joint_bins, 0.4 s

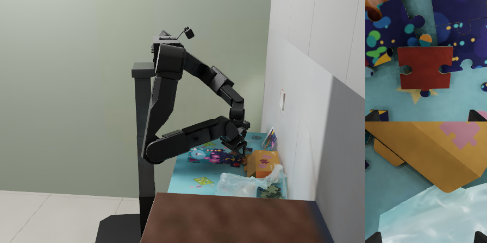R joints 11 19 5 -117 -21 11 74, 417 -200 141, 45 21 -87, 42 -91 -1, 62. L joints 52 -24 -91 80 36 -44 -61, 473 87 62, 0 0 -100, -94 34 0, 59. Torso joints 20. Base. Camera 55 -1615 811, 7 94 -34, 100 -8 0

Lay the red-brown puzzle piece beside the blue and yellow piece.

128 128 128 128 128 128 128 158 123 132 125 117 115 128 141 153 128 128 128 128
